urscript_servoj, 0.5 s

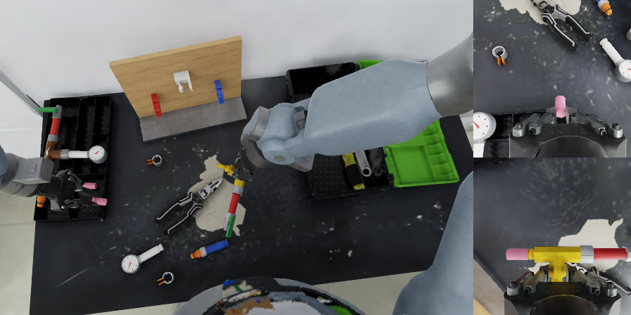R joints -119 -70 66 115 -69 24 -4, 378 -13 99, 11 29 -95, -93 38 1, 24. L joints 106 48 -21 -99 -53 -23 33, 352 336 72, -6 -37 -93, -99 14 1, 15. Camera 111 15 940, 34 -4 -94, -12 -99 0
servoj([-2.0824, -1.2240, 1.1582, 2.0129, -1.1956, 0.4114, -0.0777]) # right
rq_move(196) # right
servoj([1.8482, 0.8373, -0.3616, -1.7289, -0.9193, -0.4011, 0.5817]) # left
rq_move(217) # left

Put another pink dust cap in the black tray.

rq_move(255) # right
servoj([1.8738, 0.7880, -0.3127, -1.6826, -0.8712, -0.4155, 0.5386]) # left
rq_move(255) # left
